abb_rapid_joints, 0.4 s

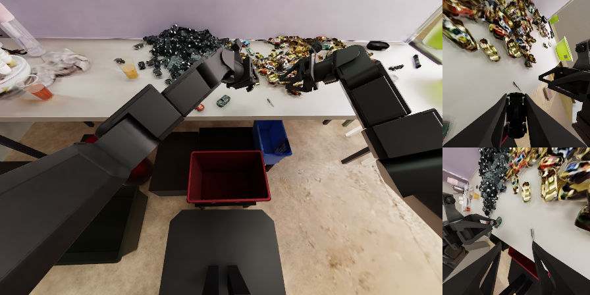R joints -42 35 28 -78 -87 -10 70, 669 -216 100, 35 70 -63, 20 -71 -68, 53. L joints 52 -6 -50 71 81 21 -48, 682 -99 93, 34 -76 -56, -36 -65 67, 30. Torso joints 124. Base. Camera 217 27 424, 49 -2 -87, 0 -100 2
T_ROB_R: MoveAbsJ [-42.3,35.0,27.8,-77.7,-87.3,-9.8,70.2], vmax, fine, tool0;
T_ROB_R: g_MoveTo 53.2;
T_ROB_L: MoveAbsJ [51.6,-5.6,-49.6,71.0,80.8,21.0,-48.3], vmax, fine, tool0;
T_ROB_L: g_MoveTo 29.6;
Set_torso [123.6];
Set_base [0.0,0.0,0.0];

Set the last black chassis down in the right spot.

T_ROB_R: MoveAbsJ [-46.6,37.9,35.0,-79.2,-76.5,-9.5,70.1], vmax, fine, tool0;
T_ROB_R: g_MoveTo 54.7;
T_ROB_L: MoveAbsJ [56.1,-5.5,-57.3,69.6,71.4,21.2,-53.9], vmax, fine, tool0;
T_ROB_L: g_MoveTo 26.2;
